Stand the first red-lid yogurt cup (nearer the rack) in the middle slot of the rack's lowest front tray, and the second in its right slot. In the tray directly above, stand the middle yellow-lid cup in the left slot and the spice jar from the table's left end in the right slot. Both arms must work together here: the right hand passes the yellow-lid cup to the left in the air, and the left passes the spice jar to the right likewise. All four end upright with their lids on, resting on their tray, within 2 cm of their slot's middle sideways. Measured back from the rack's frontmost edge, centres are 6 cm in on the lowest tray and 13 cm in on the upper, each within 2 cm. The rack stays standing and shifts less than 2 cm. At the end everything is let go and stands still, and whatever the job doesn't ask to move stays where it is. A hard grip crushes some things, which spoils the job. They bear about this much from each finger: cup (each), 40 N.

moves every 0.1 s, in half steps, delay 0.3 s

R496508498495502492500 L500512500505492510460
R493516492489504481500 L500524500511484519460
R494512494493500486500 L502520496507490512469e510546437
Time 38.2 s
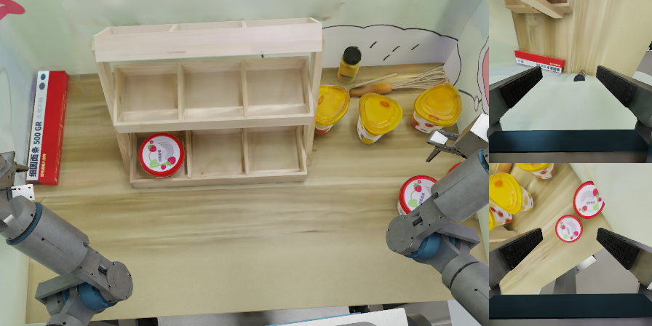C571 R603767335499600502580502440092e572736298 L399765324495596527516528405093e447737277

R498512494495500488500 L500520496509488513489e494550430
R498518494493504482500 L496526496513482519500
R498514494495502486500e507518482 L498524494507488512500
R500514494497500486500e515524483 L498524494509488511500e487538427
R504518496497500480500 L494526498515484513500e476546402
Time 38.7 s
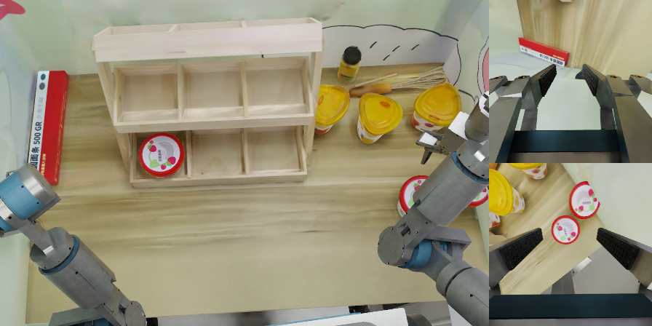C571 R602770334513599497578488438092e569738293 L399769325478591535523540411049e452746262

R502514498499500484500 L494526494509488511500
R502514498501500484500 L494524494512486507500
R504516500503498482500e522528475 L492526494516484507500e470526410
R504514500503496484500e531528482 L495526492514486505500e455526421
R506514500505496484500 L491526489514488503500
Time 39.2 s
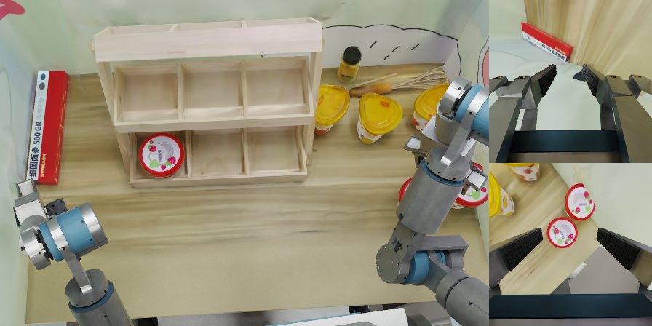C571 R602774334528596496575476438092e569742287 L398775324464583542530553421049e453755239

R502514502507496484500 L493528490518486501500
R502514502507494488500e523522477 L495526490516486501500
R502514502509492489500e536528476 L495526490516488497500e466504434
R502514504511492487500 L495528488518486493500e461502427
R500510502509492491500 L495522488514490495500
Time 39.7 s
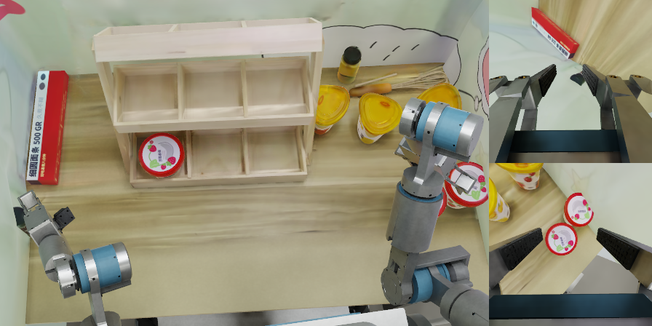C571 R602777336542591504573469440092e572748279 L397781323456575550540566436049e449758217

R498512498510490493500 L497522488517490491500
R496514500514488493500e545530461 L497526486521486487500
R498512498510492495500e549524483 L497520488514492493500
R502512496510492495500 L499522488515492491500
R496514494516486495500 L499524486521488483500
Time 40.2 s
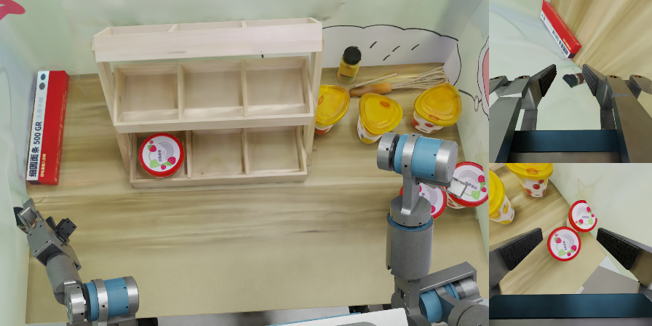C571 R601780338548586518576469443092e577754270 L396786322455568558552573455049e444756200

R498510494510490497500 L499518488513494489500
R501512492510492497500e538514464 L499518488513494489500
R497516490516488497500e556518441 L501522486523488481500
R499520484516484497500 L501528480523488479500
R499522482518484497500 L501528480521490479500
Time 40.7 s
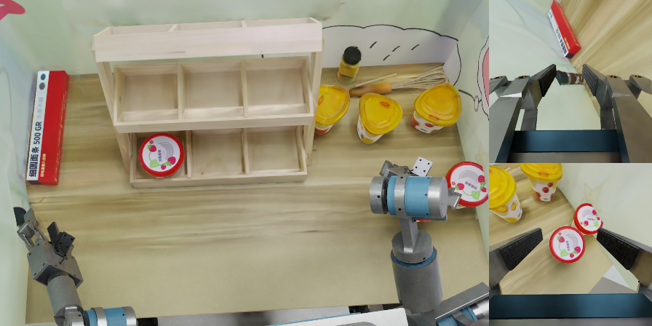C571 R599783337549581533580473447092e587760258 L396790319457563565563572471049e443750185

R499522482518484497500 L499526482523490479500
R499522480518484499500 L499524482523490479500
R503514486510490499500 L501516486511496489500e505482480
R505512484508492499500 L501514488511496489500e507484486
R503516482516488499500 L497516488519490483500
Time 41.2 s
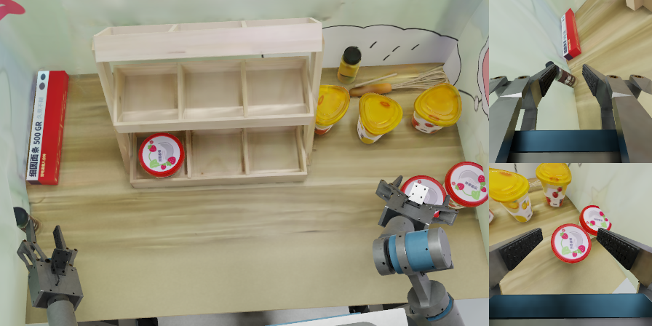C571 R597788334543572554587482455092e603762238 L396796316462554575579562496050e445741172

R505516482510490499500 L499518488513494489500
R505516480508492501500e491448389 L499514490513494487500e528486502
R503518478514490501500e540452414 L495516488517490481500e542482509
R505516478510492499500 L497516488513494487500
R507514482510490499500 L495514488513494487500
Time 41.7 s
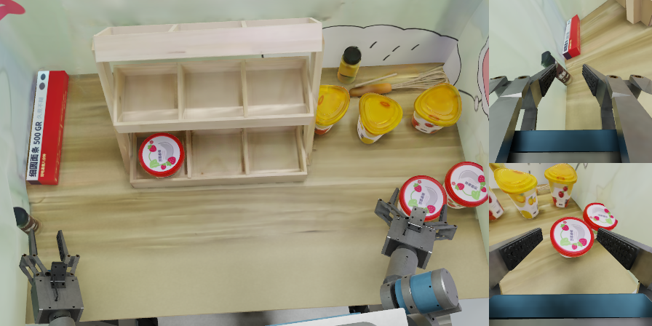C571 R596792331537565566592487462092e609755213 L396799313464548580586551509050e454735170

R505516482514490499500 L495514490517492483500
R507514482510490497500 L497514492515492485500
R505510484508492499500 L495512490513492487500e504502504
R507512486510494499500e532472474 L493512492513494487500e490506497
R507512486510492499500e526472476 L493512492513494483500
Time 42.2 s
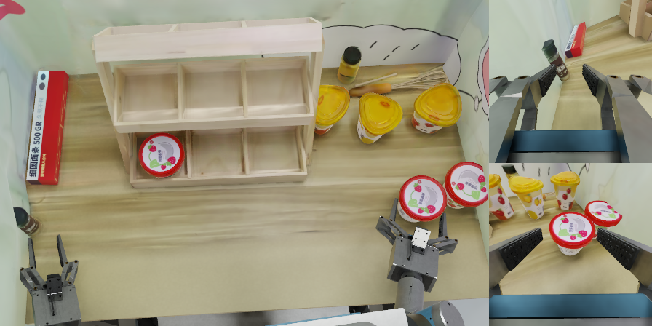C571 R596795327530557577595494468092e621746200 L395802310465541584591536521050e464732174

R505508488506494498500 L494510494509494489500
R507508490506494496500 L494510496509494491500
R507506490508496499500 L492508496509496491500
R507506490506496498500 L492508494509496491500
R504506492504496498500 L494508496508496493500
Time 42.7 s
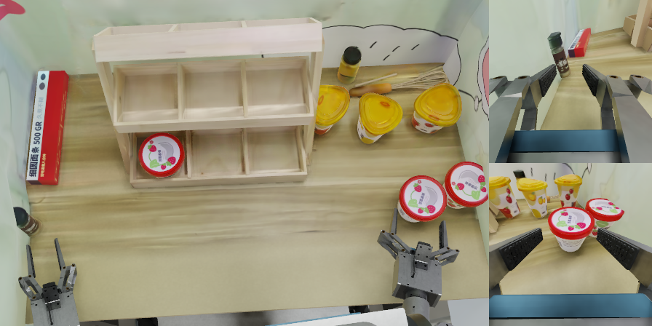C571 R596798324524550583596497474092e629740195 L394804308464535586593523529050e464732175

R504504492504496498500 L494508496506496492500
R504504494504496498500 L494508496504496494500
R506504496e501490490 L496506498504498496500
R506502496504498498500e497490490 L496506498504498494500
R506502494 L496506498504498494500
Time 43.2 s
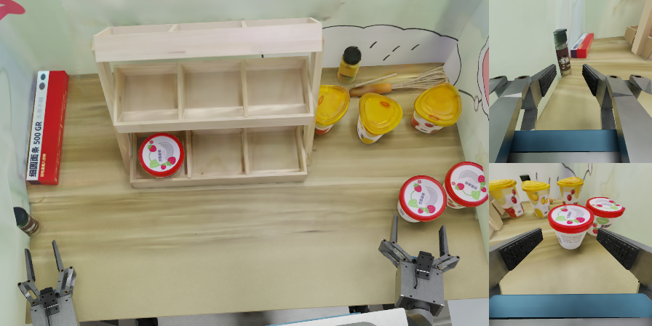C571 R596800321521546586597499477092e634738194 L393805307463531588593514534050e464733176

R504502496502498498500 L496506498504498494500
R504502496 L496506498
R506502496504498498500 L496506498502498496500e507502510
R506502498 L496506498504498496500e507502512
R504502498 L496506498502498496500
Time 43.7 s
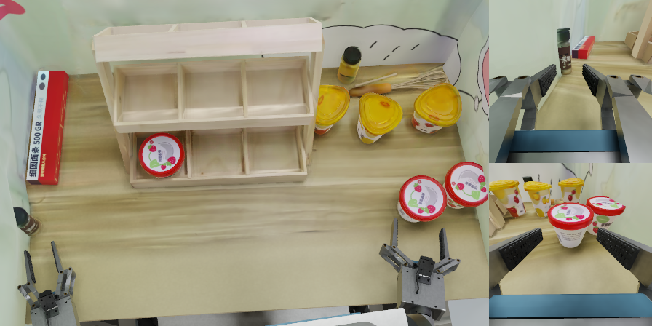C571 R596800320519544588598499479092e635736192 L392806307463529588593509536050e464734177

R504500498502498498500 L496504498502498496500
R506502496 L496506498502498496500
R506502496504500498500e498494494 L496506498502498496500
R504500496 L494504498504498496500
R504502496502498498500 L496506498504498494500
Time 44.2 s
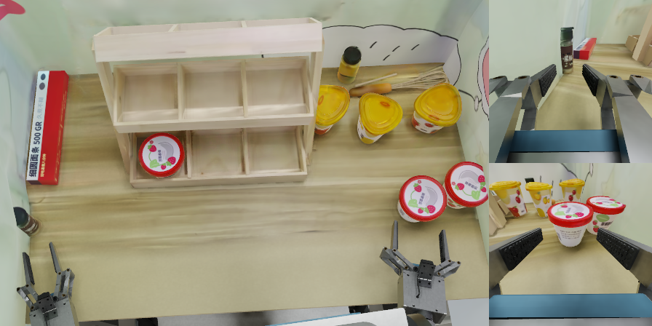C571 R596801319518542589598500481092e637735193 L391807306462527589592505538050e465735179

R504502498 L496506498
R504500498502498498500 L496506498502498498500
R504498500 L498504500e505502508
R506498500
R504498500
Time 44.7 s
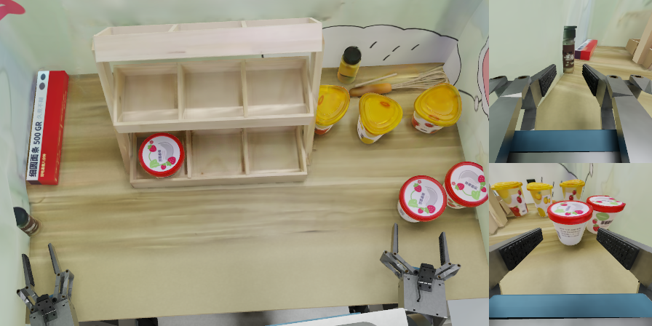C571 R596802318517540590598500482092e637735192 L391807306462526589592501539050e464735179

R504498500
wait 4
R503504512 L495504510
R505508522 L491506521
R504508524 L488504523
R504508524 L489506521
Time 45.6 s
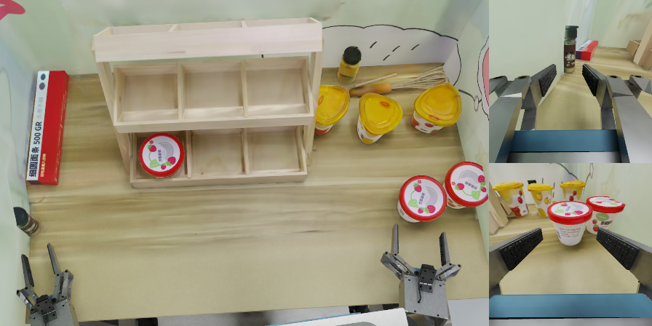C571 R597802318516540590598500482092e638735193 L390807306461525589592500540050e465736180

R504510524 L489506521
R504508524 L489504521
R505508522 L491506521
R505508520 L491506519
R505506518 L491504517
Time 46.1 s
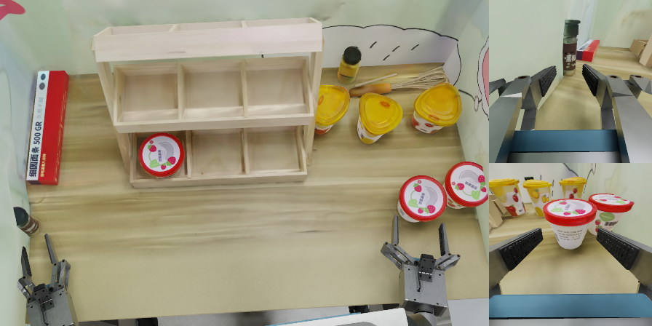C571 R598805324516540590598500483092e637738195 L387809312461525589592500540050e462740184

R503506516 L493504516
R503506516 L493502514
R503504514 L493502512
R503504512 L495502512
R501506512 L495504512
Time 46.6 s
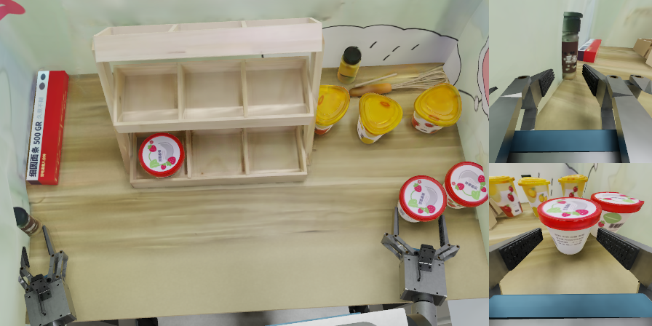C571 R599807329516540590598500482092e637740198 L385810316461525589592500540050e460743187

R501504510 L495504510
R501504510 L496502508
R501502508 L498500506
R502502506e490502497 L498500506
R502504506e490502497 L496502506
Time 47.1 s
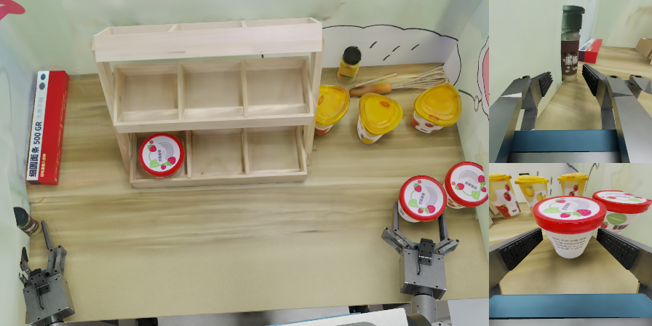C571 R599808332516540590598500483092e637742200 L384811319461525589592500540050e459745189

R501502508 L497502508
R500502506 L498502506
R500502504 L498502504
R502502504 L498502504
R502502504 L498500504
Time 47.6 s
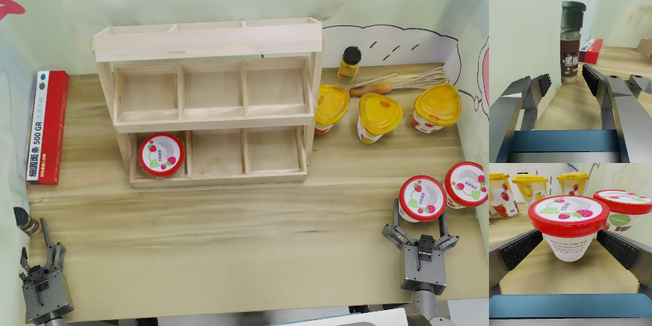C571 R600809334516540590598500483092e636742201 L383812321461525589592500540050e458746190

R500502504 L498500504
R502502506 L498502504
R502502506 L498502504
R500500504 L500500504
R500500504 L498500504
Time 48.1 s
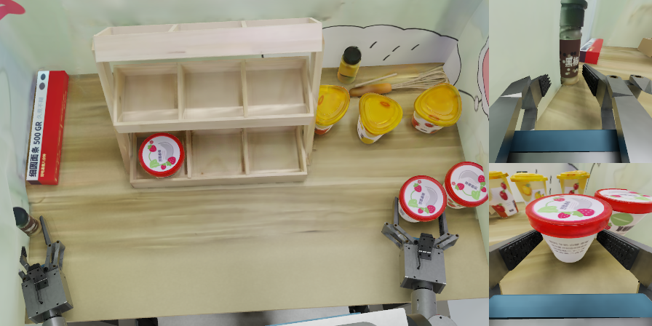C571 R600809335516540590598500483092e635743201 L383812322461525589592500540050e457746191

R502502504 L498502504
R502502504 L498502504
R502502504 L498502504
hold
hold
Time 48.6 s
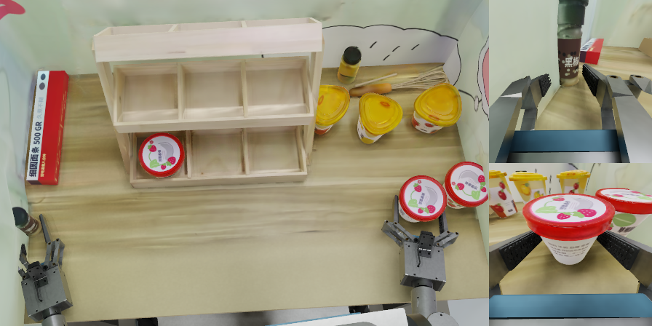C571 R600810336516540590598500483092e635744202 L382812323461525589592500540050e457747191

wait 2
R500500502500500500495 L500500500500500500495
R500500502500500500495 L500500500500500500495
R500500500500500500489 L500500502500500500489
R500500500500500500489 L500500500500500500489
R500500500500500500489 L500498500500500500489
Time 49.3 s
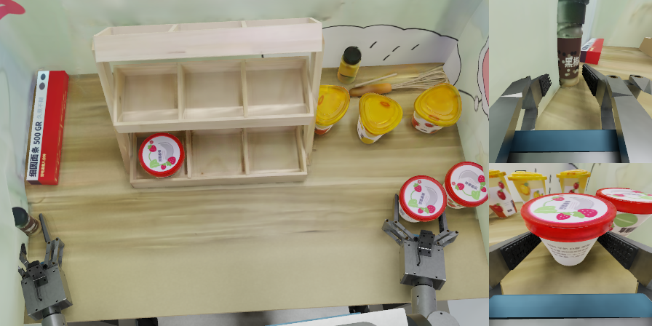C571 R600810337516540590598500483090e635744202 L382813323461525589592500540047e457747192

R500500500500500500489 L500500500500500500489
R500500500500500500489 L500502500500500500495
R500500500500500500489 L500498502500500500495
R500500500500500500495 L500500500500500500495
R500500500500500500495 L500500500500500500505
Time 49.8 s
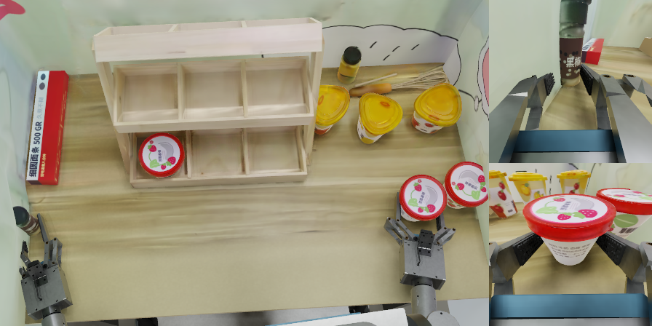C571 R600810337516540590599500483081e635744202 L382813324461525589592500540041e457747192

R498490494500500500495 L502488494
R497480488500500500505 L505480488
R497476486 L507478486
R499486492 L504486492
R501488492 L505488490
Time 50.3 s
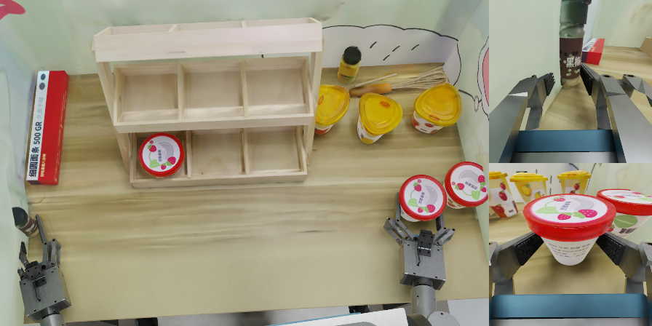C571 R600809337516540590599500483081e635743202 L381811323461525589592500540041e457747191

R499480486 L505480486
R497476484 L507478486
R499486490 L504488492
R500496498 L502498498
hold
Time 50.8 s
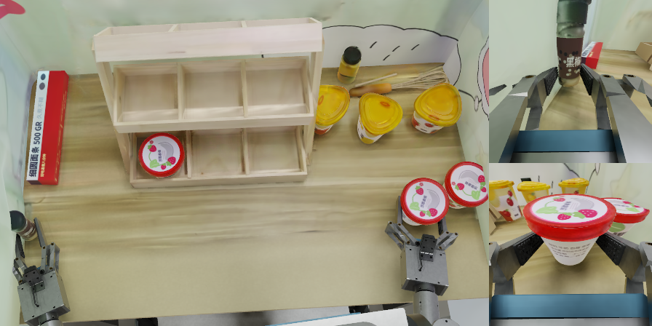C571 R599804333516540590599500483081e636741199 L383806319461525589592500540041e458744187

hold
hold
hold
hold
hold
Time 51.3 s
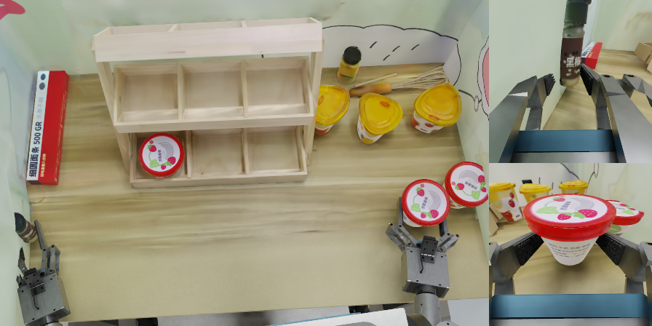C571 R599803332516540590598500483081e636740198 L383806318461526588592500540041e459743185

hold
hold
hold
hold
hold
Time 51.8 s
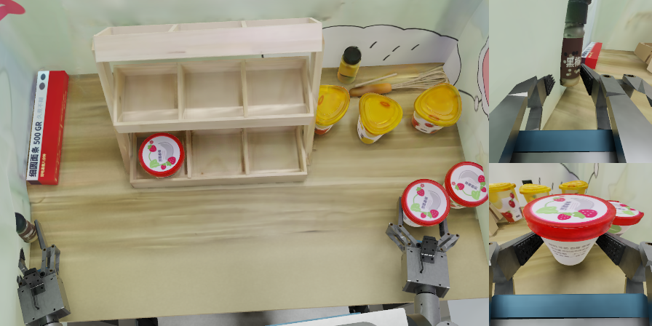C571 R599803332516540590599500483081e636740198 L383806318461526588592500540041e459743185

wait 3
R484492507500500502500e486508501
R440468528502500506500e449526507
R395440547503500510500e411542516
R376416558505500512500e390544523
R388412555507500512500e398536526
R426438535505500510500e431520518
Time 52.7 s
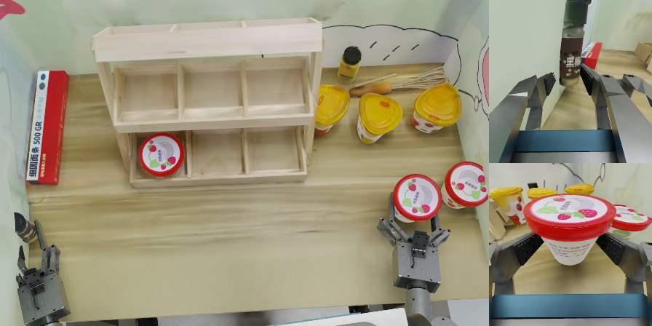C571 R591798336515540590599501483081e630743199 L383806318461526588592500540041e459743185

R471474514e474506506
R494496502
hold
hold
hold
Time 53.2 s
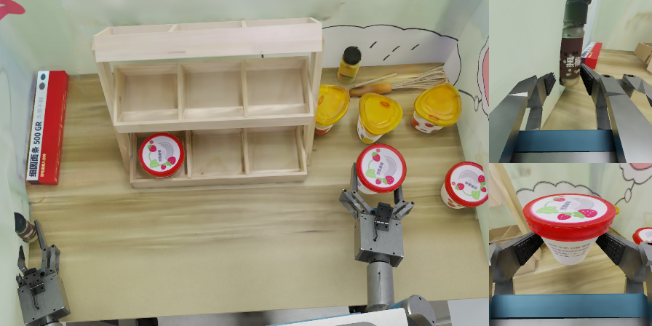C571 R571783345512537592598509484081e611750203 L383806318461526588592500540041e459743185

R480508507498496500500e495506510
R425528521496486502500e482522535
R357544539494474502500e462538566
R302546552494464500500e446546595
R266536553496456500500e437542616
R256520549500452498500e432532626
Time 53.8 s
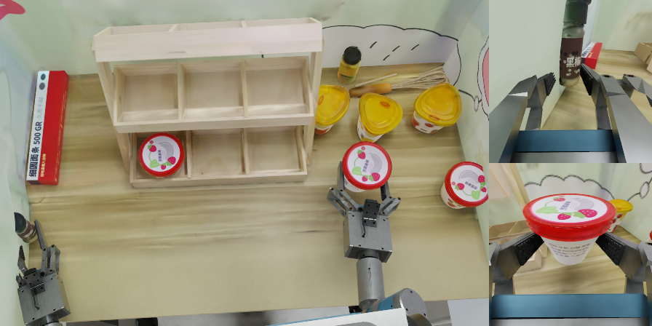C571 R560788349505540592599509491081e608753209 L383806318461526588592500540041e459743185

R271502542502454494500e434520626
R304492532505460490500e439508614
R354488521506470492500e452498587
R415490511504482494500e473496552
R470496504502494498500e491498521
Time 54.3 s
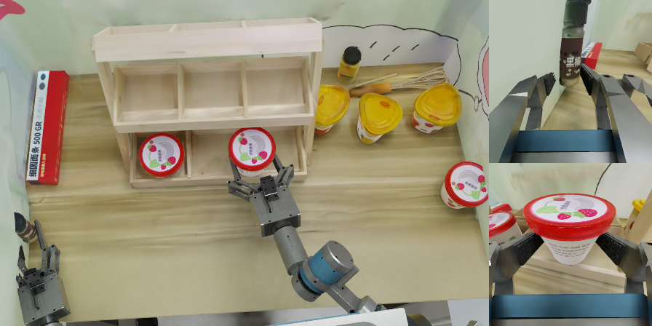C571 R500796360470543585595504532081e593761237 L383806318461526588592500540041e459743185

R494498502
hold
hold
hold
R500512504
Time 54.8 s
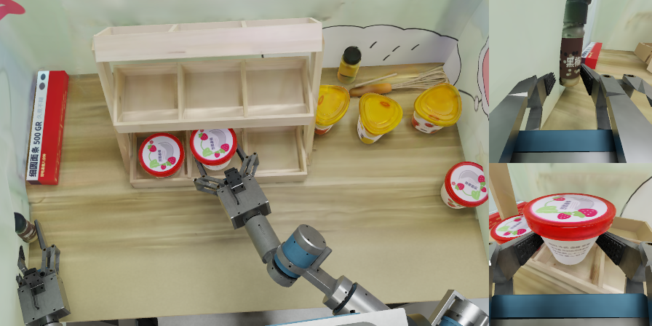C571 R484795362462541583591499542081e587761249 L383806318461526588592500540041e459743185

R499522508
R499520508
R499518508
R501520508e509502521
R500518506e509502523
R500514506500500500500
R500514504
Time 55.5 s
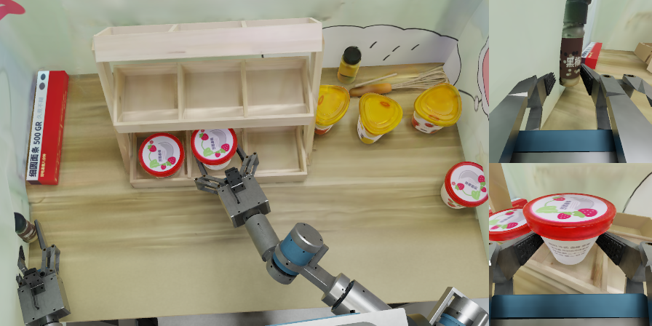C571 R484800364462541583591500542081e587761250 L383806318461526588592500540041e459743185

R500514502
R500512500
R500510500
R500510502e507502514
R500510502e507502518
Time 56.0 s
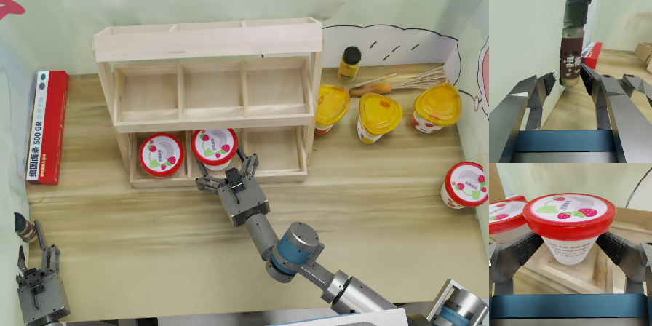C571 R484804365462542583591500542081e588761253 L383806318461526588592500540041e459743185

R502506502
R502506500
R500508500
R500508500
R500506500
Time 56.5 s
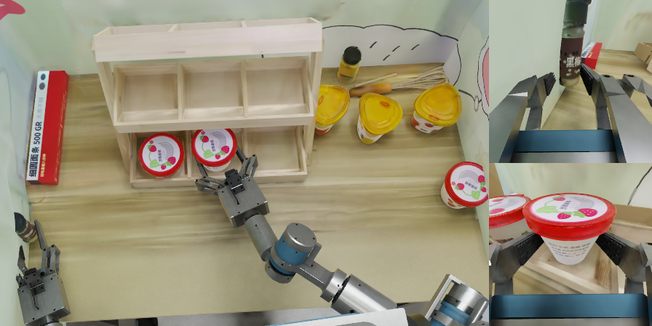C571 R484806365462541583591500542081e588761255 L383806318461526588592500540041e459743185

R500504500
R500504500e505500514
R498504500e507500516
R500504502
R500504502
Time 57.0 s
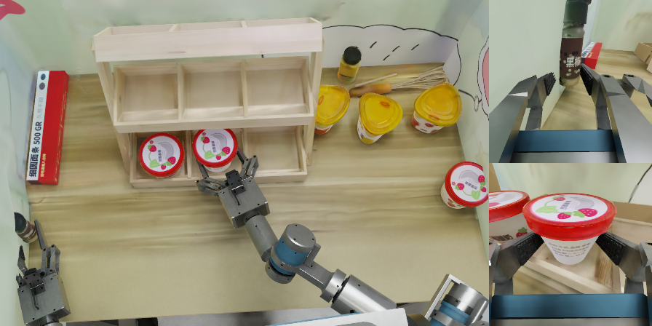C571 R484808365462541583591500542081e588761255 L383806318461526588592500540041e459743185

R500506500
R500504500
R500504500
R500506500
R500506500
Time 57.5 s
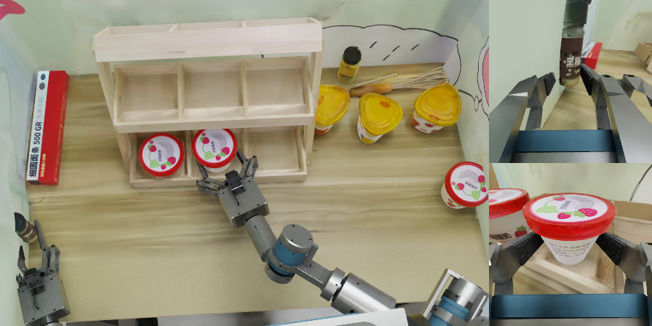C571 R484809366462541583591500542081e589761257 L383806318461526588592500540041e459743185

R500504500e505500512
Re505500512
hold
hold
hold
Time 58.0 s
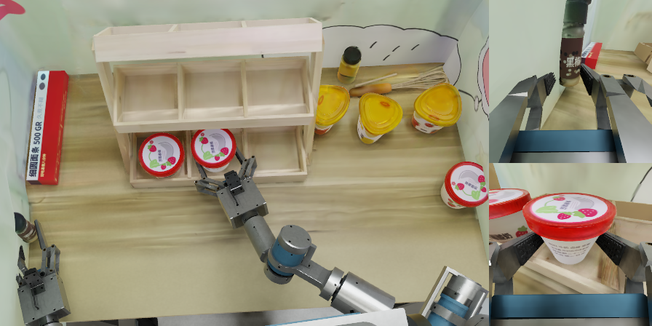C571 R483809366461541583591500542081e589761258 L383806318461526588592500540041e459743185

R502500498498500500514
R504500498498500500512
R502502500500500500509
hold
hold
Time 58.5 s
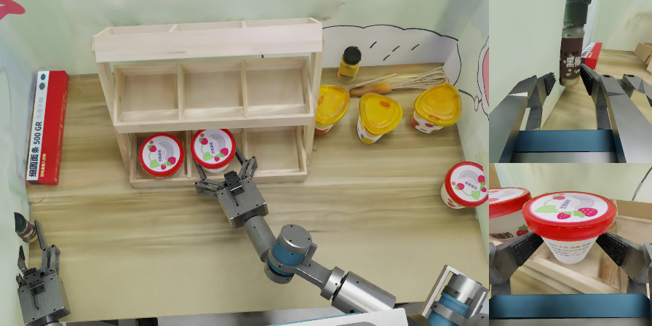C571 R483809365461541582590501543087e590761259 L383806318461526588592500540041e459743185

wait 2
R505496490e506502492
R516486469500498502500e524508471
R530472444502498504500e543512449
R541464428e554510435
R545460425502498502500e556506433
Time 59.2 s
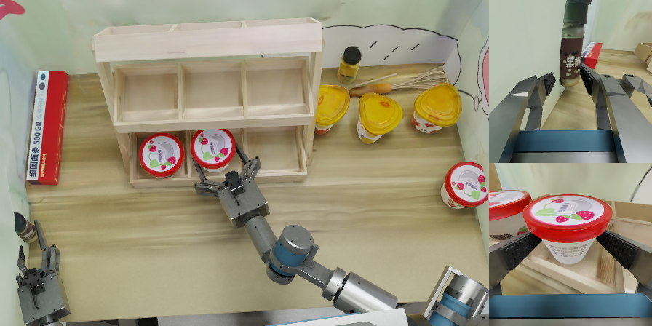C571 R484807364460541582590501543092e592762257 L383806318461526588592500540041e459743185

R540462434e552502441
R527476458e533500460
R511492485e513500485
hold
hold
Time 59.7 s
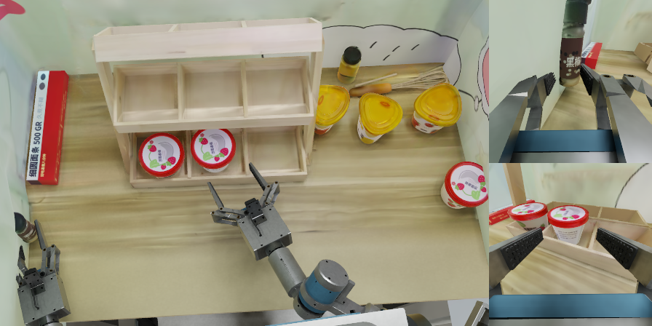C571 R493797347458538582589502545092e604763243 L383806318461526588592500540041e459743185

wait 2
R514502501500502502500e506500492
R554512505496514506500e514496469
R606524509492528507500e520490439
R658534506490538507500e528482414
R705542497488546507500e535470396
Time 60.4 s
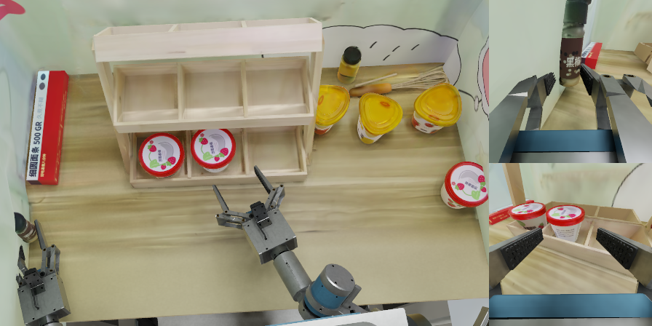C571 R498798346460539583591504542092e606763238 L383806318461526588592500540041e459743185

R742544481490552503500e539458386
R767538463494554498500e539446384
R776522447497550492500e541434386
R767502437499544488500e541428398
R741484431503538484500e536428412
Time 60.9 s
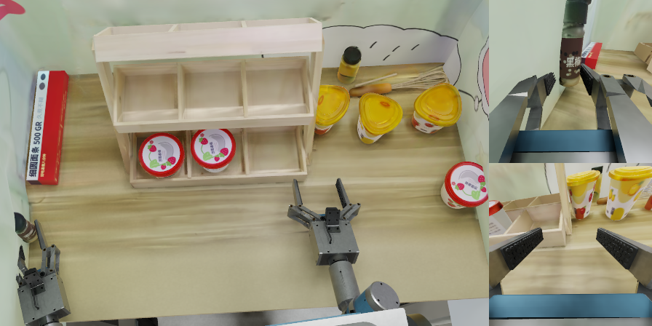C571 R550807346494544589599513501092e614755215 L383806318461526588592500540041e459743185

R698472436505528482500e530434432
R643468451503518486500e523448451
R582478471503510492500e512468473
R529492490e503490490
R504498500
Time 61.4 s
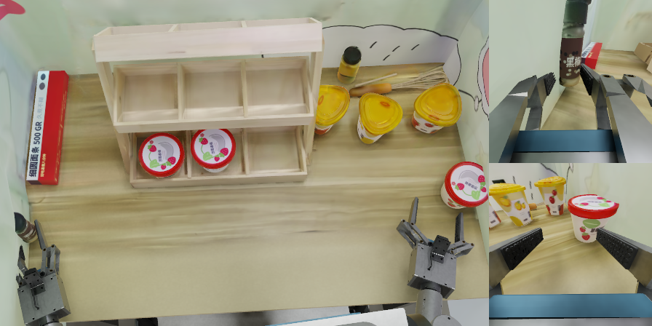C571 R613804330531541586594502465092e623739192 L383806318461526588592500540041e459743185

hold
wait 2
R505504510
R509510521
R509510521
R509508521
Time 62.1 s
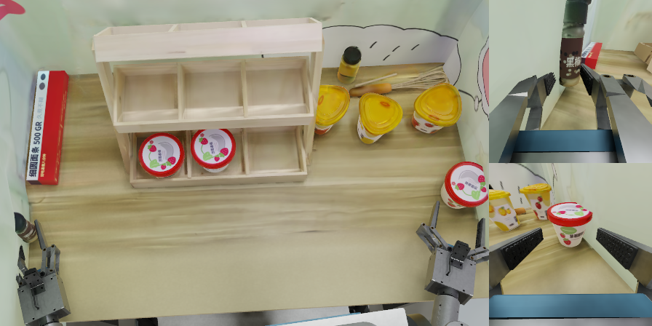C571 R620802328534539585593500462092e625735189 L383806318461526588592500540041e459743185

R509510523
R509510521
R509508519
R507508518
R507508516
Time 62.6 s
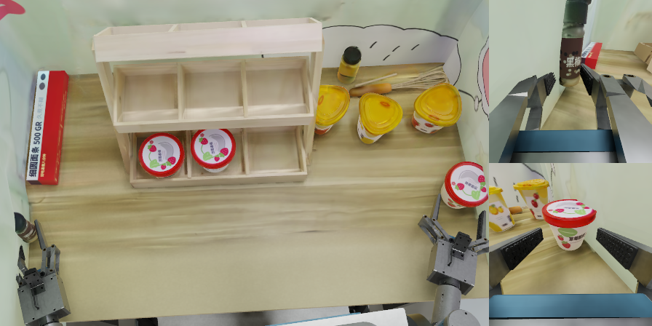C571 R623805333534540585593500462092e625739192 L383806318461526588592500540041e459743185

R507506514
R505506514
R505506512
R503504510
R503504510
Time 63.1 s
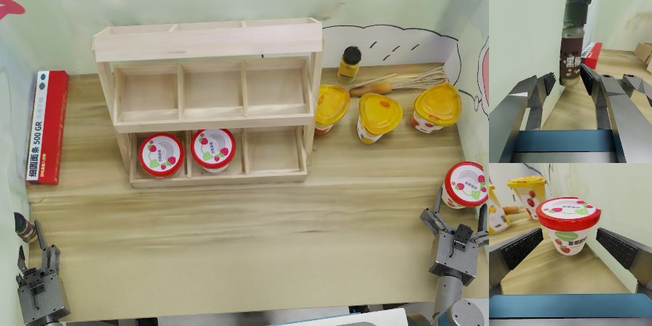C571 R624807338534540585593500462092e625741195 L383806318461526588592500540041e459743185

R503504510
R503502508
R504502506
R502504506
R502504506
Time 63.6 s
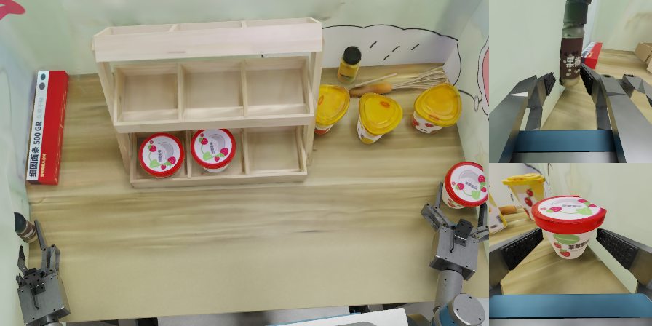C571 R625808341534540585593500462092e626743198 L383806318461526588592500540041e459743185

R504502506
R504502506
R502502504e490504501
R502502504e490502501
R500502504
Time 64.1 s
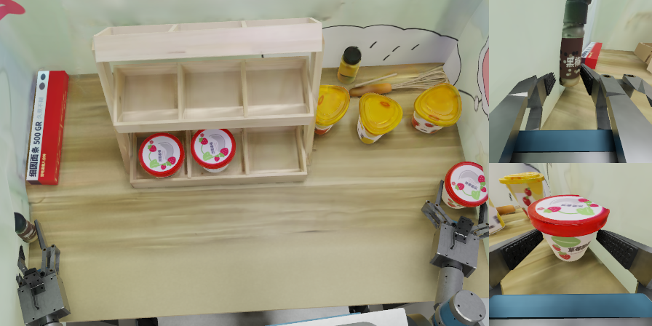C571 R626809342534540585593500462092e626744199 L383806318461526588592500540041e459743185

R502502504
R502502504
R502502504
hold
R502502504
